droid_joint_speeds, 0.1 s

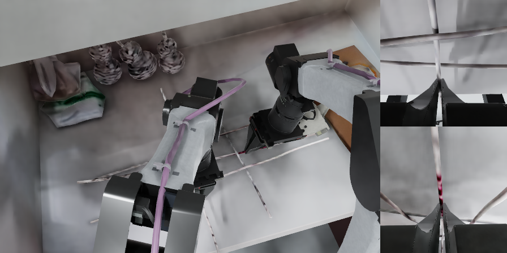R joints -10 109 71 -53 -9 83, 331 -177 32, 1 15 -99, -100 7 0, 3. L joints -34 115 84 -59 1 -27, 272 -30 41, 0 -1 -100, -12 -99 1, 3. Camera 39 80 750, 47 -18 -86, -36 -93 0

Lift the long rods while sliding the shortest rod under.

[0.00, 0.01, -0.01, 0.03, 0.01, 0.00, 1.00, 0.01, 0.01, -0.03, 0.04, 0.01, 0.01, 1.00]
